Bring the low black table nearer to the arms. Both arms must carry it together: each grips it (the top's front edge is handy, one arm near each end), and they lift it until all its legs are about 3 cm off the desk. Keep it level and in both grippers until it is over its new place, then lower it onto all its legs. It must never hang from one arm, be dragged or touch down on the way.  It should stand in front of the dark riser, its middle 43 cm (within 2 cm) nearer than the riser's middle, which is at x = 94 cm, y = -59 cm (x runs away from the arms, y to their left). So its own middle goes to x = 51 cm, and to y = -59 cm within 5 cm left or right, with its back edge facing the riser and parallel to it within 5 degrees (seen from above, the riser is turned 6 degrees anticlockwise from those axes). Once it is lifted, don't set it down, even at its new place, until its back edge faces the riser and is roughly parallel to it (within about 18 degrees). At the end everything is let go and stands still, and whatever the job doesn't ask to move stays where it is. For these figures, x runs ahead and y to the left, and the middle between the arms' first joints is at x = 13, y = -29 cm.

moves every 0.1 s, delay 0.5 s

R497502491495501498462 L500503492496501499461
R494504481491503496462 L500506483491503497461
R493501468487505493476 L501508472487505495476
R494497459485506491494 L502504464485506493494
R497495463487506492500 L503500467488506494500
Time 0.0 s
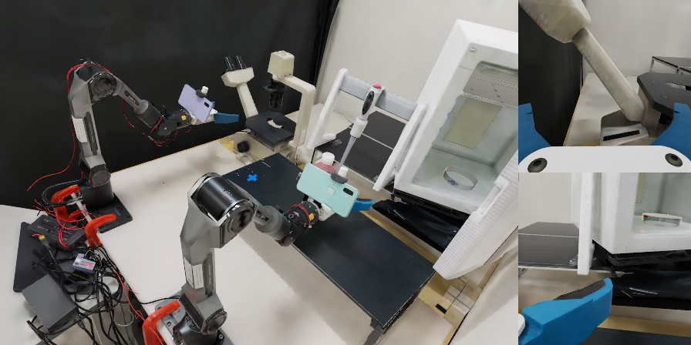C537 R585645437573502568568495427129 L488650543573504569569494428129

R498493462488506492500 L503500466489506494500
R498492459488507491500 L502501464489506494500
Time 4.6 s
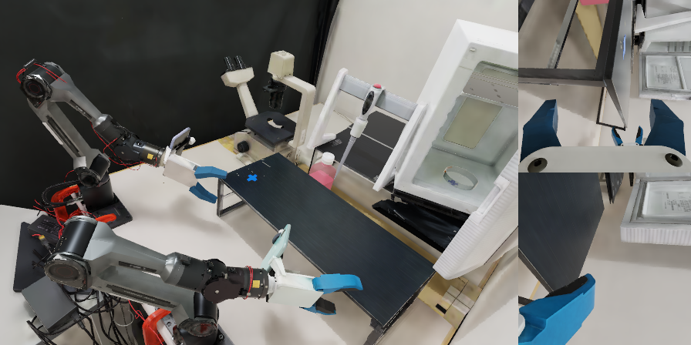C537 R571658356596520518521402501091 L494660439597523491523403496090

L501496499
hold
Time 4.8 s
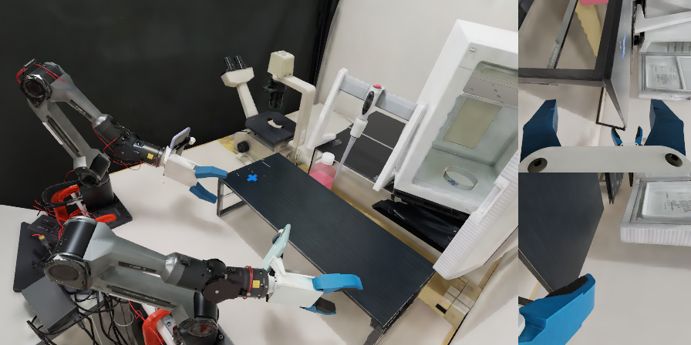C537 R571658356596520518520402502091 L494660439597523491523403497090

hold
hold
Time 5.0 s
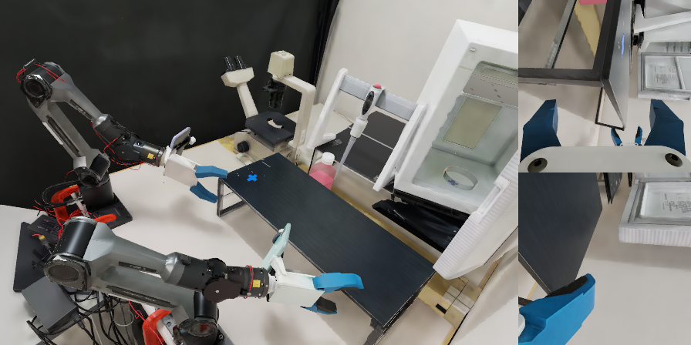C537 R572657356596520518520402503091 L495659439597523490522403497090

hold
R506499507503499499480 L507499499500500498480
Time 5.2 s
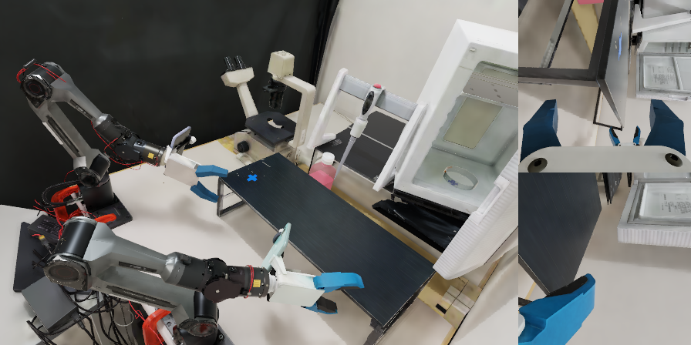C537 R572657356596520518520402503091 L495659439597522490522402498090

R512498514505497498480 L514498497500501497480
R522495515507499494490 L523498495499502495490
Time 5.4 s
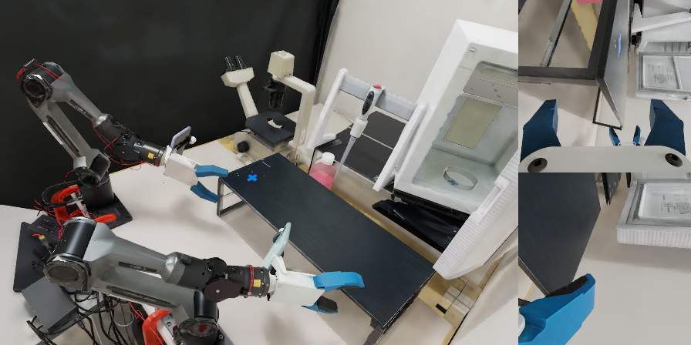C537 R572656356596520518519402503091 L495659439597522490522402498090

R528492511507501492500 L525498494499502494500
R524491502505504492500 L520498495500501495500
R517495492502506493500 L517499495501501496500
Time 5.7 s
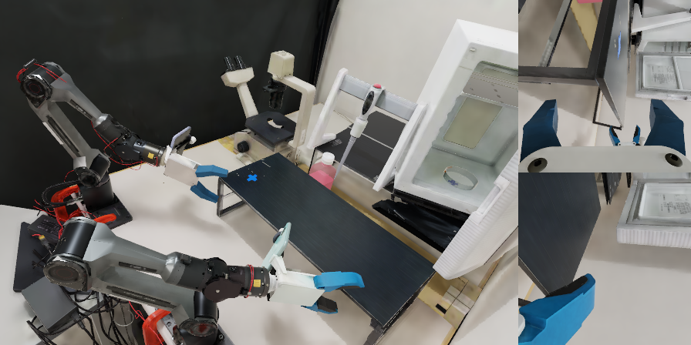C537 R572657357596521518520402503081 L495659438597521490521402498081

R513498490499506494500 L516501496501501496500
R510498488497507495500 L515502497500501496500
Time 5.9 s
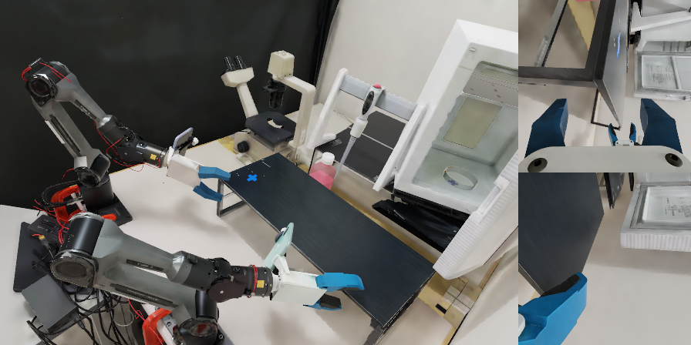C537 R574658359596521521521402500072 L498659438597520489520402499071

R507500488497506496500 L513502498500501496500
R504500490498505497500 L509501499
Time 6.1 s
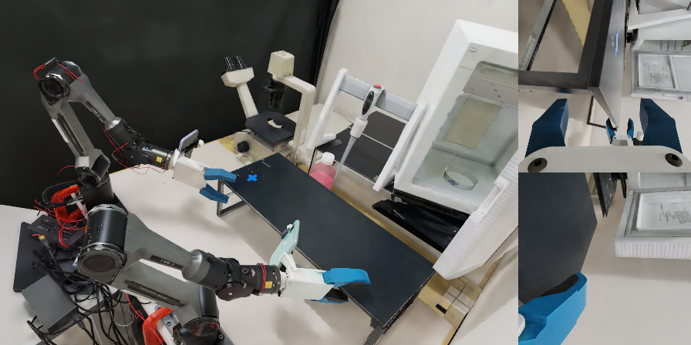C537 R580658362596517521518402496072 L503658437598516488516401500071

R503499492498504497500 L507501499
R501499493498503498500 L507502499501500498500
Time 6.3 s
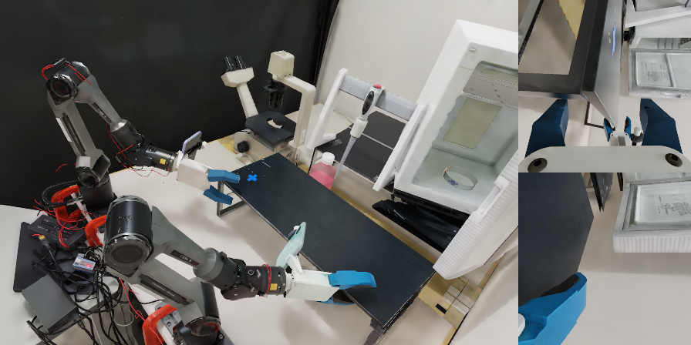C537 R582658361597515519516401495072 L505658436598515487515401499071

R501499492497503498500 L508503499
R501500492497503498500 L508503499501500498500
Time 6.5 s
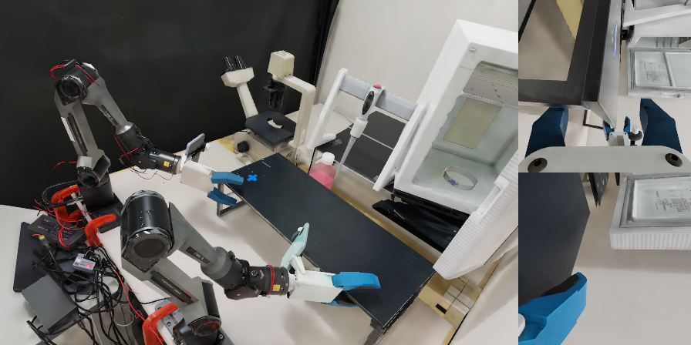C537 R584659360598513516514401496072 L508659435598513487513401500071

R501499493497503497500 L506502500
R500498495498502498500 L504501500
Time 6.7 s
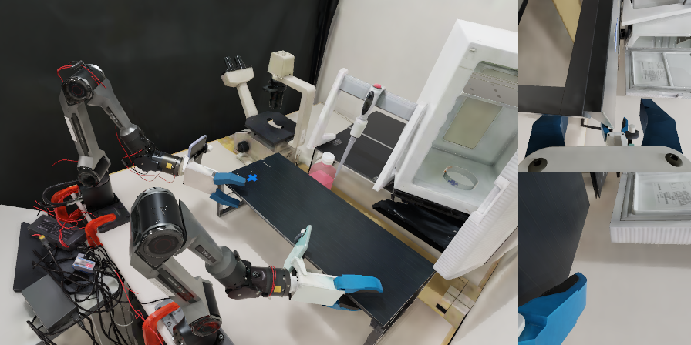C537 R585659359598513513513401497072 L509659435598511486512401500071

R499497496
R498498497
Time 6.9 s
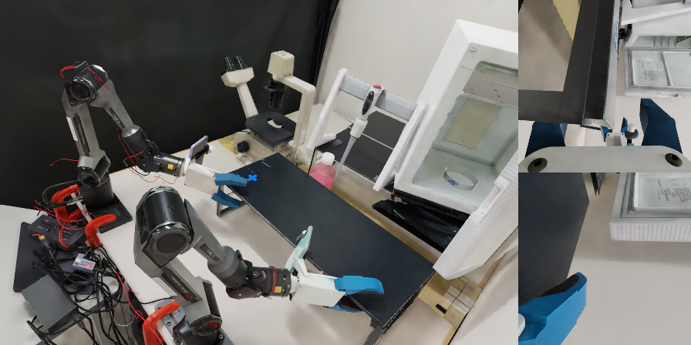C537 R585659357599512511513401498072 L511660435598511486511401500071

R498498498
R498499499
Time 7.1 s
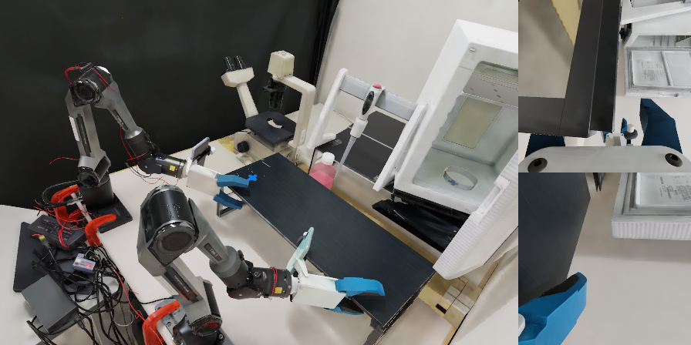C537 R586660357599512509512401500072 L512660434599510486510400500071

R498499499
R498499499
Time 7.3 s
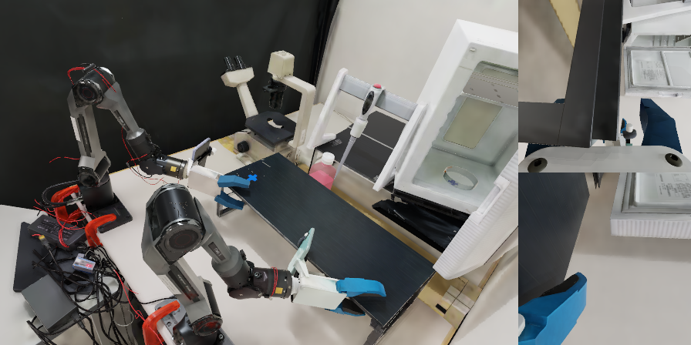C537 R586660356599512508512401500072 L512660434599509486509400500071

R498499499
hold
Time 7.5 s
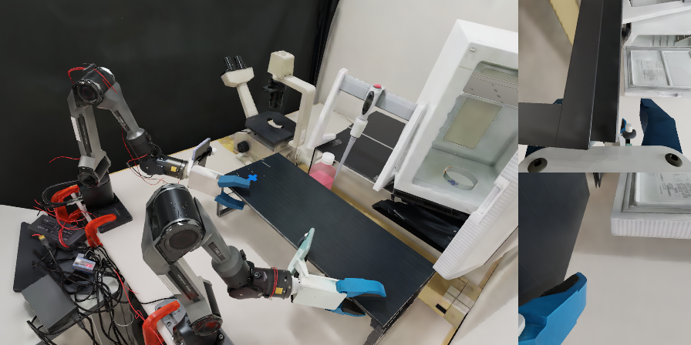C537 R586660356599512508512401501072 L512660434599509486509400500071

hold
hold
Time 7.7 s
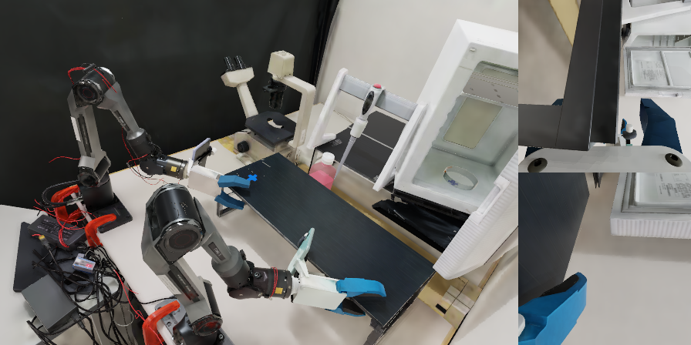C537 R586659356599512508512401501072 L512660434599509486509400499071

hold
hold
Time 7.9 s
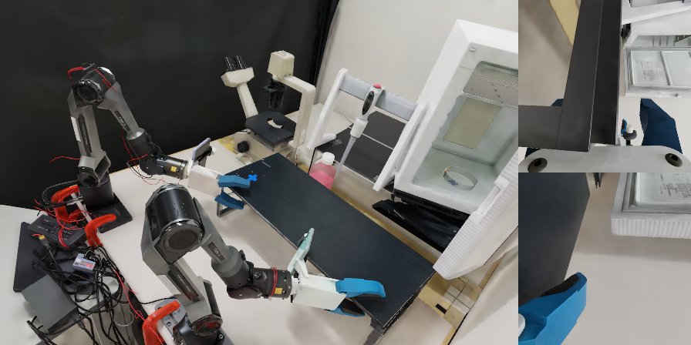C537 R586660356599512508512401501072 L512660435599509486509400499071

hold
R500500500500500500460 L499500500500500500460
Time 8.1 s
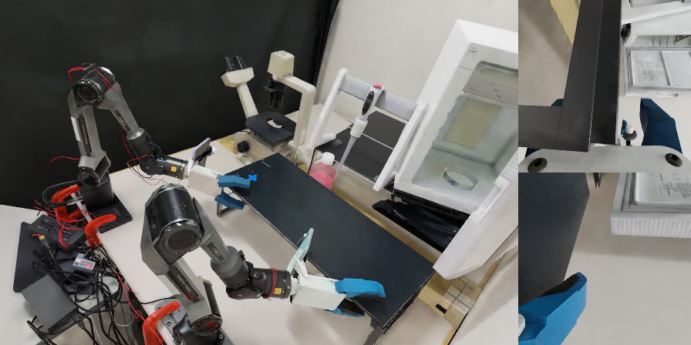C537 R586659356599511508511401501072 L512660435599509486509400499071

R500500500501500500460 L499500500500500500460
R500500500500500500460 L500500500500500500460
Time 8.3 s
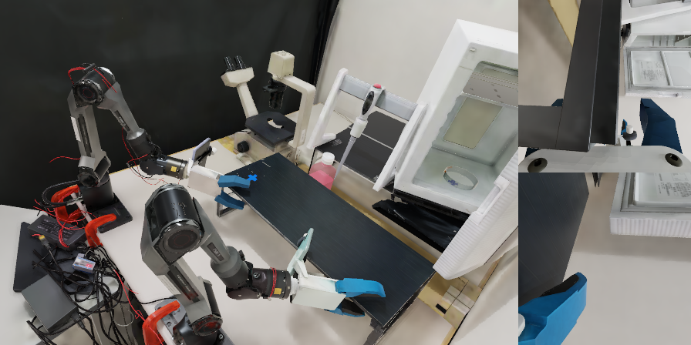C537 R586659356599511508511401501072 L512660435599509486509400499071

R500500500500500500463 L500501500500500500463
R500500501500500500476 L499501500500500500476
R500503500500500501493 L498507501500500502493
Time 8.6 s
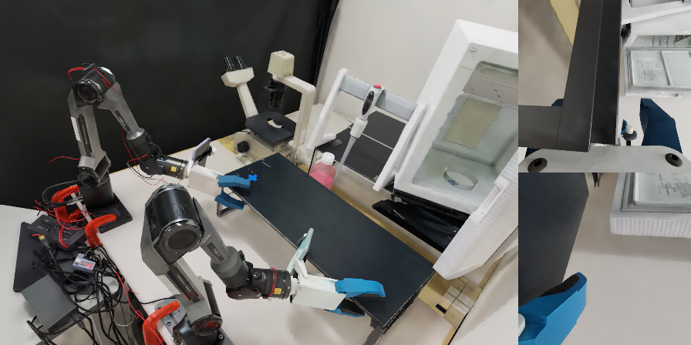C537 R586659356599511508511401501057 L512660435599509486509400499056

R500502500500500500493 L498507500500500502492
R500502500500500500493 L498506500500500502492
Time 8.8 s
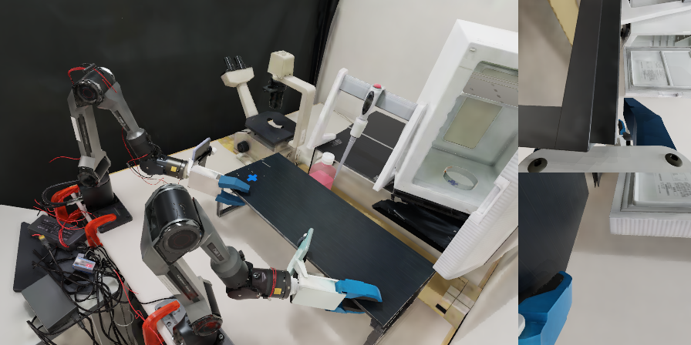C537 R586659356599511508511401501032 L512660435599509486509400499031

R500502501 L498506500
L498506500
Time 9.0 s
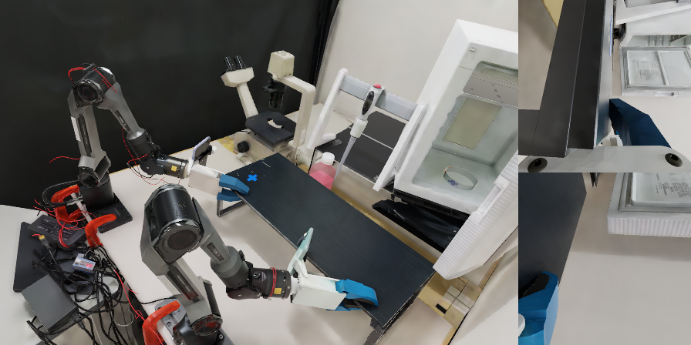C537 R586659356599510508510401501008 L513658434599507486507400499008

L499505501
L499505501
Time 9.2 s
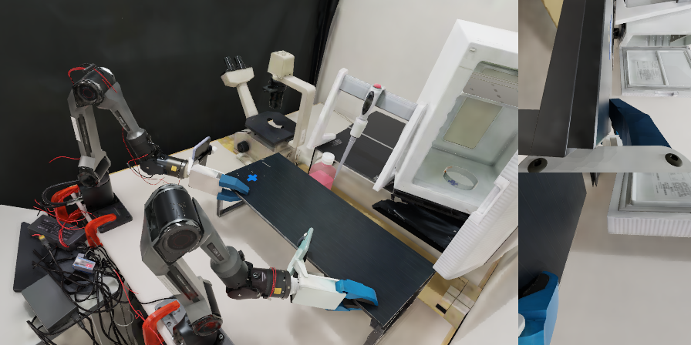C537 R586659356599510508510401501008 L513658434599507486507400499008

R500497500501500500493 L499501501500500500492
R500493500501500499493 L499497500501500499492
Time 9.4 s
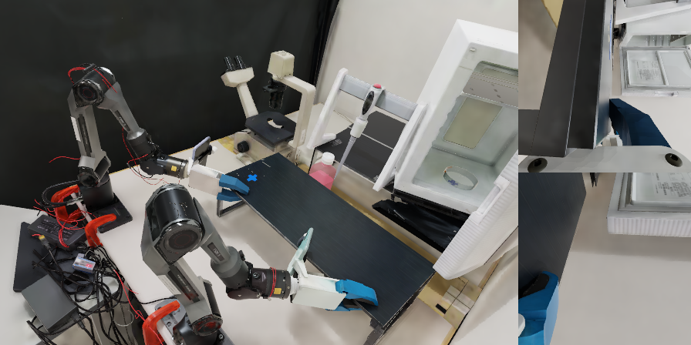C537 R586659356599510508510400501008 L513658434599507486507400499008

R500488501502500497493 L499491500502500498492
R501482501503500495493 L499485500502500497492
